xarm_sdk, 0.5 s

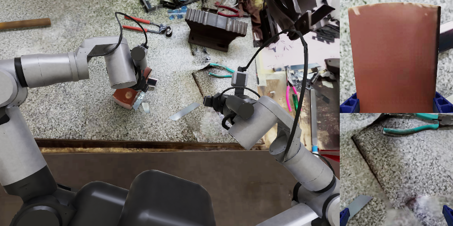R 460 -156 135, 54 9 -84, 17 -98 0, 100. L 437 170 55, 25 -5 -97, -17 -99 0, 72. Camera 137 47 862, 28 -5 -96, 29 -95 14
right.set_servo_cartesian([460.0, -155.8, 135.1, 179.7, -32.9, 10.2])
right.set_gripper_position(820)
left.set_servo_cartesian([436.6, 170.5, 54.9, 179.9, -14.9, -9.6])
left.set_gripper_position(592)

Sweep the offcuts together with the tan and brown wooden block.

right.set_servo_cartesian([460.0, -155.7, 135.1, 179.7, -32.9, 10.1])
right.set_gripper_position(823)
left.set_servo_cartesian([418.3, 98.7, 56.9, 179.8, -15.0, -3.4])
left.set_gripper_position(584)
